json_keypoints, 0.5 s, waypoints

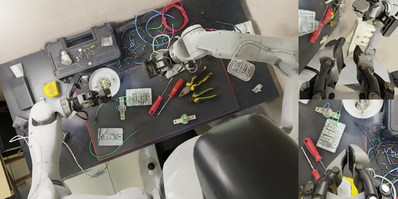R 412 60 151, -5 75 -66, 100 8 2, 2. L 384 240 169, 2 -98 -18, 29 -17 94, 13. Camera 250 111 1110, 6 -2 -100, -34 -94 0
{"right": {"points": [417.7, -29.6, 231.2, 401.2, 59.1, 151.3, 422.8, 60.7, 151.6]}, "left": {"points": [381.9, 358.0, 190.3, 389.0, 237.2, 184.3, 379.2, 242.8, 152.8]}}

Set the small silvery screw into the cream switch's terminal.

{"right": {"points": [412.6, -43.0, 205.1, 400.7, 68.6, 161.4, 420.7, 69.0, 161.5]}, "left": {"points": [382.5, 299.6, 181.4, 387.8, 181.8, 157.0, 382.2, 187.0, 138.5]}}
